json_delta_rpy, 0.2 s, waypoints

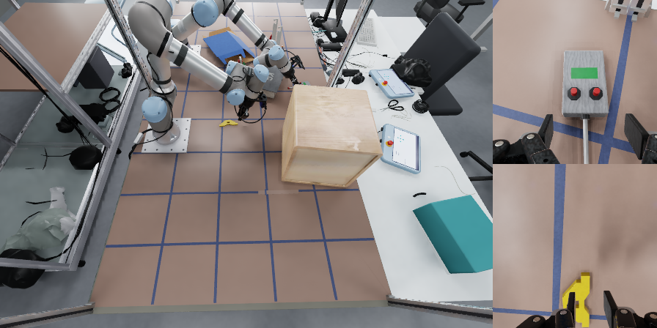R 420 -291 68, -34 -4 -94, 12 -99 -1, 32. L 802 20 44, 59 15 -80, 25 -97 1, 73. Camera 421 -1124 993, 3 49 -87, 100 -3 2

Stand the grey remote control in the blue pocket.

{"right": {"position": {"x": 0.2, "y": -0.1, "z": 0.1}}, "left": {"position": {"x": 13.0, "y": 3.8, "z": -17.0}, "rotation": {"roll": -0.2, "pitch": 0.6, "yaw": -0.5}}}
